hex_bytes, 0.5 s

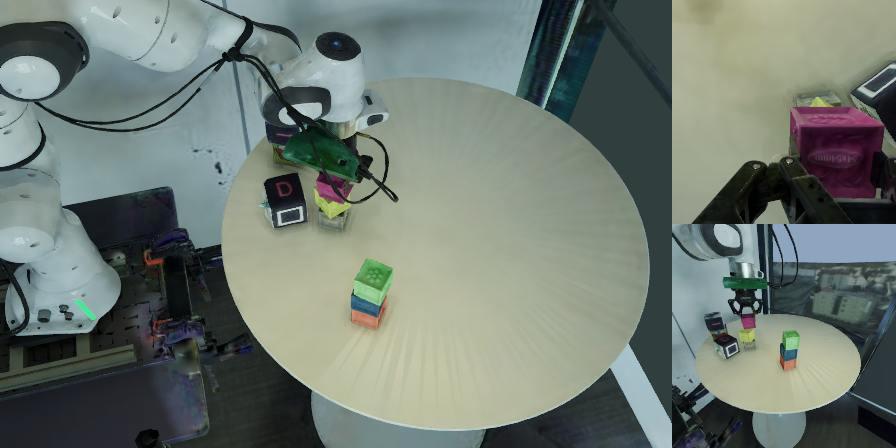R -2 1048 850, -1 100 2, -91 -2 41, 50. Camera 1216, 0 81 58, 100 0 0

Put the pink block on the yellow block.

74C890863800800803E2D
